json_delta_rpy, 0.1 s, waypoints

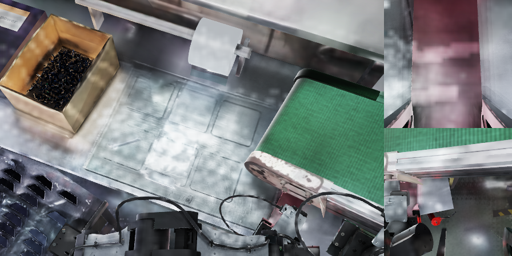R 276 -275 316, 49 0 -87, 0 -100 0, 98. L 288 -139 12, 54 4 -84, 0 -100 -5, 59. Camera 15 -51 1154, 33 19 -92, 50 -86 0

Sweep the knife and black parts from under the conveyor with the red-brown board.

{"left": {"position": {"x": -7.3, "y": 43.2, "z": 0.2}, "rotation": {"roll": -1.6, "pitch": 0.7, "yaw": -0.6}, "grip": 0.18}}
